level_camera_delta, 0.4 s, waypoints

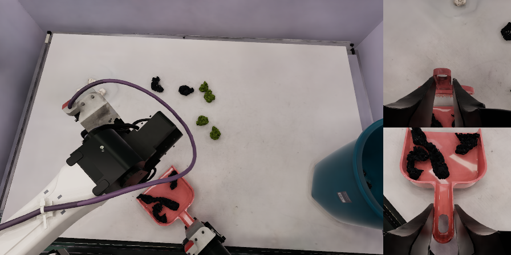R 4 711 -26, -60 42 68, 73 -7 68, 25. L -175 541 167, -52 60 61, 74 -4 67, 21. Camera 763, 0 94 34, 100 -1 0

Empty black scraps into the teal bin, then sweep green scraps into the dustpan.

R480464507507502518475 L491496497499500505479
